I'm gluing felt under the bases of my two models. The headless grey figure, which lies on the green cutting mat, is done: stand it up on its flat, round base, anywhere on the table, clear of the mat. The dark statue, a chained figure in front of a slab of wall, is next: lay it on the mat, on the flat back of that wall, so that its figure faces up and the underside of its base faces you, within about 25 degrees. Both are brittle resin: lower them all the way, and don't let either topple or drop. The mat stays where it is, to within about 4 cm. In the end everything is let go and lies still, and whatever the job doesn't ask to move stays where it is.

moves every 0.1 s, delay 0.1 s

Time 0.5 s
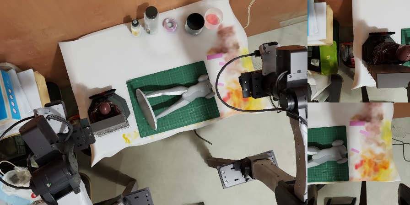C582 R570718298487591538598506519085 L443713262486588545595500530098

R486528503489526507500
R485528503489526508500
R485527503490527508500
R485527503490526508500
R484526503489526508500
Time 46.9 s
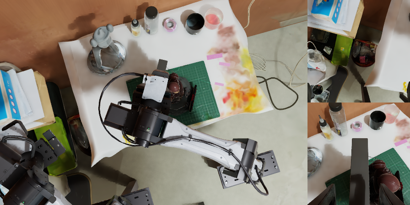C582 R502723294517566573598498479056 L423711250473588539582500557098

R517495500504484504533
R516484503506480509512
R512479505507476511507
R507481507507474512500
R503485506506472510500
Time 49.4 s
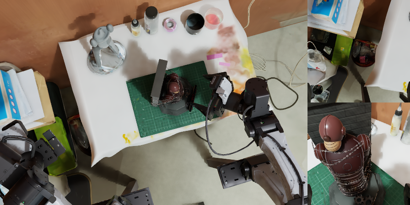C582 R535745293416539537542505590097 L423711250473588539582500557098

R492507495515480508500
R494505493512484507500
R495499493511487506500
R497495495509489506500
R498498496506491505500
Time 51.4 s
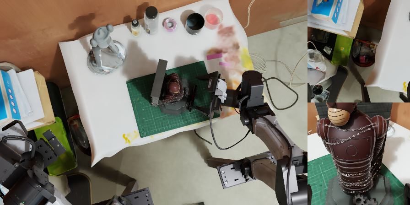C582 R533756293408532521523502597097 L423711250473588539582500557098

R500497499
hold
hold
hold
hold
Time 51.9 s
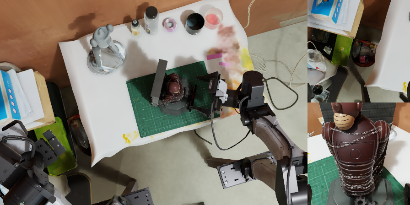C582 R533755293407530520522501598097 L423711250473588539582500557098

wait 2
R491505502500501502500
R481509503501501504500
R474512506502502506500
R471510510503503507500
R480500514505504506500
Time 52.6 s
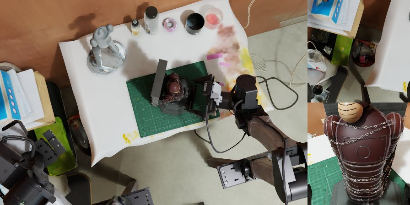C582 R528760291406528518520504598097 L423711250473588539582500557098

R483495516507505505500
R484495515507504505500
R483501512504503504500
R488502510502503503500
R490498510503504502500
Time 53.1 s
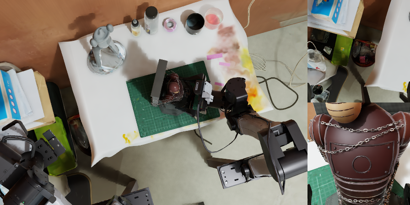C582 R522762294405523520521501598097 L423711250473588539582500557098

R491497510504504502500
R489501509502503502500
R489504509501503502500
R489503509501503502500
R490500509502503502500
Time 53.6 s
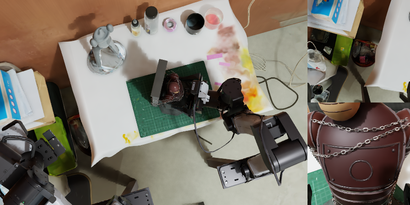C582 R519764294405521521522501598097 L423711250473588539582500557098

R492497510503503502500
R494496510503503501500
R495496509502502501500
R495497508
R496497507
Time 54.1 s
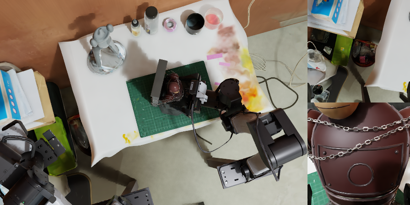C582 R518764295405520522522500597097 L423711250473588539582500557098

R496498507
R497498506
R498500504
R499500502
hold
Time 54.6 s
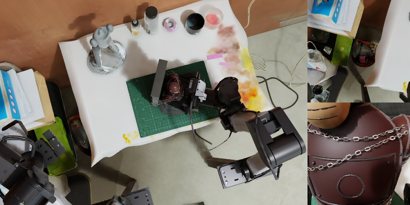C582 R517763296405519523523499597097 L423711250473588539582500557098

hold
hold
R500500500500500500460
R500500500500500500460
R500500500500500500460
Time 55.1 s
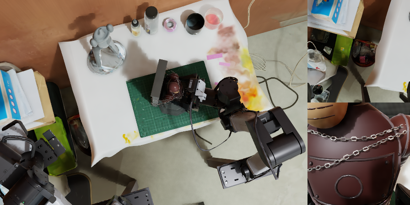C582 R517763297405519523524499597069 L423711250473588539582500557098

R500500500500500500460
R501500501500501500460
R501500501500501500460
R501500501500501500460
hold
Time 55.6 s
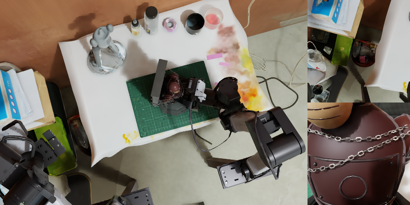C582 R517763296405519523523499597056 L423711250473588539582500557098

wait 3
R500488500
R500476500
R501463500
R500452500
R497441501504498502490
R495430503508497504490
R493426504507499501490
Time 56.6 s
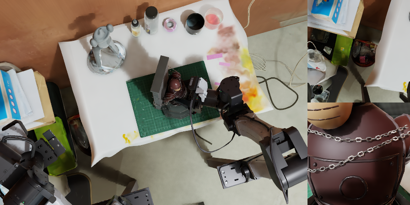C582 R519759295408529525528509595056 L423711250473588539582500557098

R493428502505501498490
R493437499501504494490
R494446496497505492490
R495455496495507490490
R497457496494508490490
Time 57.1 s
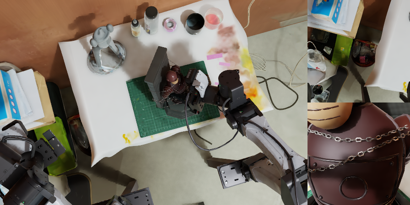C582 R518747296415544528538514592056 L423711250473588539582500557098

R497456497494509490490
R497452498495509492490
R496452499496509493490
R496457500496509493490
R497465500494510493490
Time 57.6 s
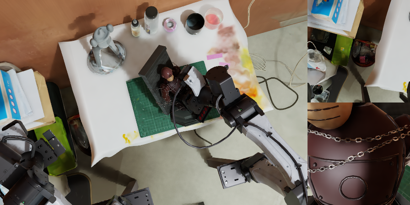C582 R520744293433569528554520582056 L423711250473588539582500557098

R498473499492511492490
R500477498491511492490
R500477497492511492490
R499477497492512492490
R498478497492512492490
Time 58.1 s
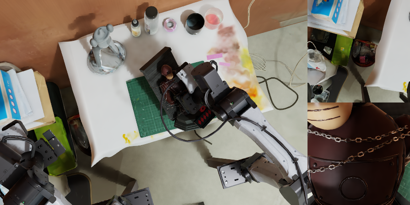C582 R522745291455587522570519568056 L423711250473588539582500557098

R498482496491513492490
R499485495490513491490
R500489494489513491490
R500492493488512490490
R498494493489511491490
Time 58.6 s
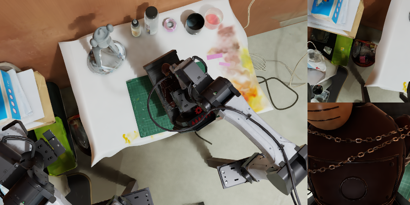C582 R522747290476596513584514553056 L423711250473588539582500557098

R497496492489511492490
R497498491490510492490
R498499490489509492490
R499500490489508492490
R500501489489508491490
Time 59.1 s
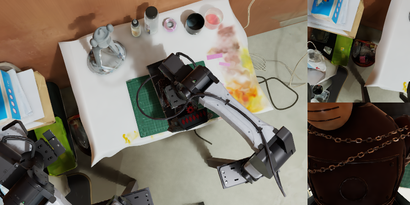C582 R520753290491600501592508539056 L423711250473588539582500557098

R502503489489508491490
R503503487488508490490
R502504488489507492490
R500502490490506494490
R500498490492504496490
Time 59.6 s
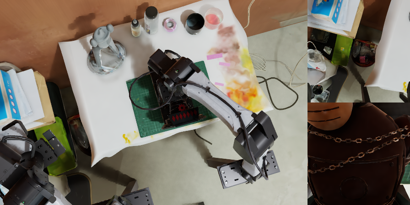C582 R518762292502600491596501528056 L423711250473588539582500557098

R502496488493501497490
R505494486494500498490
R505493485494499498490
R506494485494499498490
R507497484494498498490
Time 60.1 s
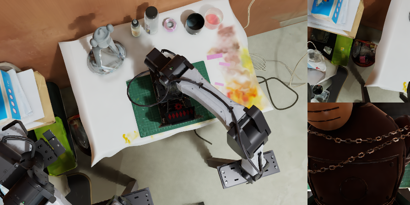C582 R517766293504599489597499525056 L423711250473588539582500557098

R508499483494498498490
R509499482493498497490
R508496483493498498490
R507492484494498498490
R507491484494498498490
